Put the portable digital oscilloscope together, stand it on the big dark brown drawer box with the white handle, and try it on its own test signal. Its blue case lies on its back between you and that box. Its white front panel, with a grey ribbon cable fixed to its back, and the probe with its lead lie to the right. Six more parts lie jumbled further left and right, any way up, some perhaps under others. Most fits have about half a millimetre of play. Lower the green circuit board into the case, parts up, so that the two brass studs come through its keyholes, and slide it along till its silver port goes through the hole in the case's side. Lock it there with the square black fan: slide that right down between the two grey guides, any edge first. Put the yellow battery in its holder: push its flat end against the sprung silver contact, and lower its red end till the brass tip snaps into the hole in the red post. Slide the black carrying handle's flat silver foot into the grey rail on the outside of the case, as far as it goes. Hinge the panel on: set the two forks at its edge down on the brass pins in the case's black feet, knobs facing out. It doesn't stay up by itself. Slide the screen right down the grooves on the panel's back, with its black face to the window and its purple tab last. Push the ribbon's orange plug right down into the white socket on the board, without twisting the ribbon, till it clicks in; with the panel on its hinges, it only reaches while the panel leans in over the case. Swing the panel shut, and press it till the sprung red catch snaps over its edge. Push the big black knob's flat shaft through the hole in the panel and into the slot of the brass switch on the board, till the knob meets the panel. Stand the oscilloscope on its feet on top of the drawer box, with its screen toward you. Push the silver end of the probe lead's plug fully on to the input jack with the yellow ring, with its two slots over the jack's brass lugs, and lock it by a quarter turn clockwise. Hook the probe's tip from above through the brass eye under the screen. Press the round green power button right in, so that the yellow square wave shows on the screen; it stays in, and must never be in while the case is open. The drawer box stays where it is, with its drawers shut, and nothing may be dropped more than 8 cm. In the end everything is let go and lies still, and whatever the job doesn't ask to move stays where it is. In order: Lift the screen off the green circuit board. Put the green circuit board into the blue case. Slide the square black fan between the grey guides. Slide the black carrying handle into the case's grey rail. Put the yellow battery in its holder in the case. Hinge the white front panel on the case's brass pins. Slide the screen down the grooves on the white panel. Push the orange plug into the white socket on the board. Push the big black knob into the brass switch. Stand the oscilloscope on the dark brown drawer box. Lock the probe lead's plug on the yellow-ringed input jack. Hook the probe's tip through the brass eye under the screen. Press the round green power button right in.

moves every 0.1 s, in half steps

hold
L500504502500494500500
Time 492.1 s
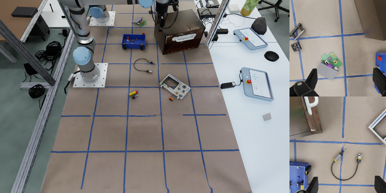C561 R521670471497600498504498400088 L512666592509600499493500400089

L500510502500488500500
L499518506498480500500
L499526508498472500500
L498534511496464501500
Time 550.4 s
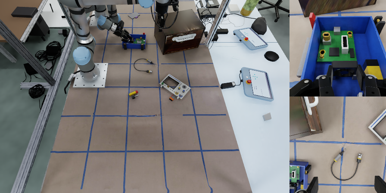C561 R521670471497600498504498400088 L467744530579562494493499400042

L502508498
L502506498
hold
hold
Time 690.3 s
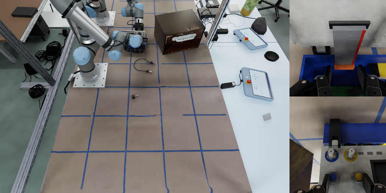C561 R486720508507558581400500508057 L482747516495577436400500508047

L502498500500500500460
L500500502500500500460
hold
R501500504492500501490 L500494510500500500469
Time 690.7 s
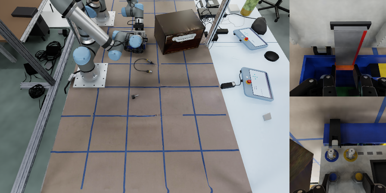C561 R486720508507558581400500508057 L482747516495577436400500508032

R502500510482500503490 L501488518500500500469
R503500516474500502490 L502482526500500500469
R501500520468500503490 L502478528
R503500516474500502490 L500482524
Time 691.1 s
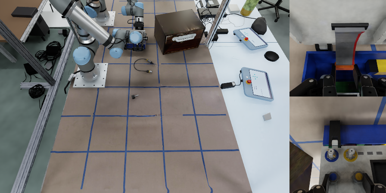C561 R486720509506565576400500508057 L483745518495577436400500508032

R503498516474500502490 L500484524
R503498516474500502490 L500484524
R502498514476500502490 L500486524
R502500514476500502490 L502488524
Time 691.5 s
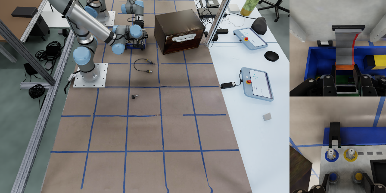C561 R486720511505573569400499508057 L483744521495577436400500508032

R502500514476500502490 L502488524
R502500512478500501490 L501490522
R502500512480500501490 L501490520
R502500510482500501490 L501492518
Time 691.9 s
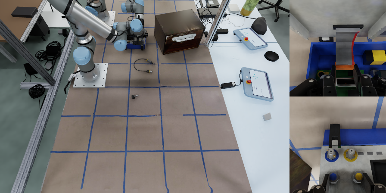C561 R486720512504579562400499508057 L483742523495577436400500508032

R502500510484500501490 L501492516
R502502510484500501490 L501494516
R501502508486500500490 L500494514
R501502508488500500490 L500496514
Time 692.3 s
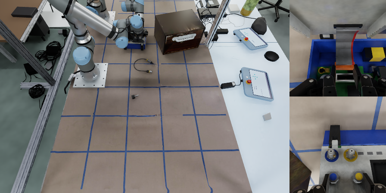C561 R486720514504582556400499508057 L483742525495577436400500508032

R501502506488500500490 L500496512
R501502506490500502490 L500496510
R501502506492500501490 L500496510
R501502506492500501490 L500498510
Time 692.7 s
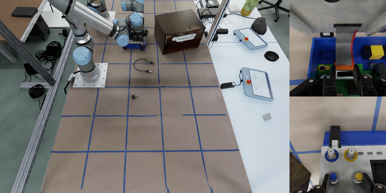C561 R486720514504585553400500508057 L483741526495577436400500508032

R501502504492500501490 L500498510
R501502504492500501490 L500498510
R501502504492500501490 L499498508
R501502504492500501490 L499498508
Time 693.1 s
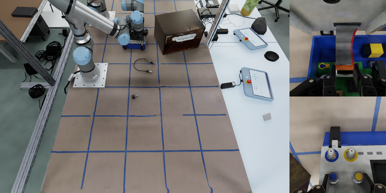C561 R486720515504586550400499508057 L483741528495577436400500508032

R501502504492500501490 L499498508
R501502504492500501490 L499498508
R501502504492500501490 L499498508
R501502504492500501490 L500500510
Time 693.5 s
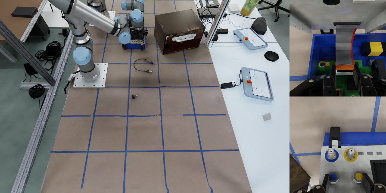C561 R486720515503588547400499508057 L483741528495577436400500508032

R501502504494500501490 L499500508
L499500506
hold
hold
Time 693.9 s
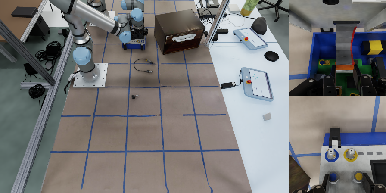C561 R486720516503589546400499508057 L483741529495577436400500508032

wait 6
L500500498
L497502496
L497504496
L497504496
L497506496
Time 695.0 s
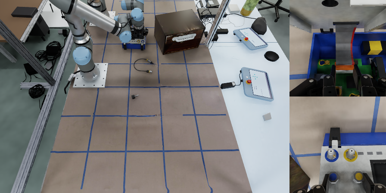C561 R486721516503589545400499508057 L483741529495577436400500508032

L498508498
L498508498
L498508498
L498508498
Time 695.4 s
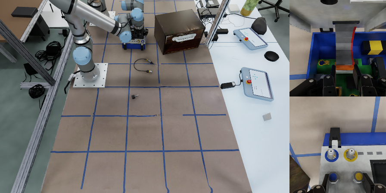C561 R486721516503589546400499508057 L483742529495577436400500508032

L498508500
L498508500
L498508500
L498508500
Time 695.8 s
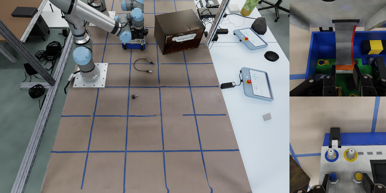C561 R486721516503589546400499508057 L483742529495577436400500508032

L498508500
L498508500
L498508500
L500510500
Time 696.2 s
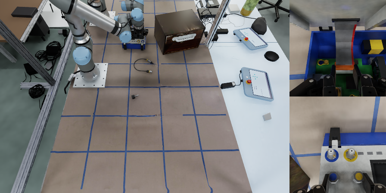C561 R486721516503589546400499508057 L483743529495576436400500508032

L500510500
L500508500
L500506500
L500504500
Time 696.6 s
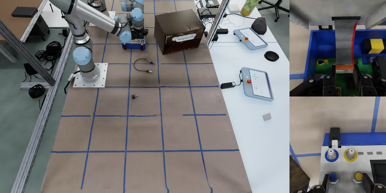C561 R486721516503589546400499508057 L483744529495576436400500508032

hold
hold
hold
hold
hold
L498502500
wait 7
L498500502500498502514
L498500502500498502511
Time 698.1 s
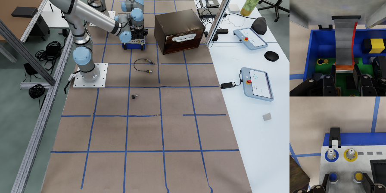C561 R486721516503589546400499508057 L483744529495577436400500508032

L498500502500498502511
L498500502500498500511
L499490508500500500508
L501482516
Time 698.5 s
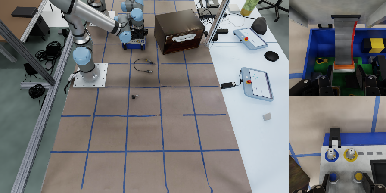C561 R486721516503589546400499508057 L483744529495577436400500507043

L504456538
L505434556
L505414570
L505402580
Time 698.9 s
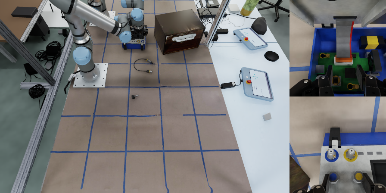C561 R486721516503589546400499508056 L483737535495577436400500507043

L502422564
L501444544
L502466526
L502482512
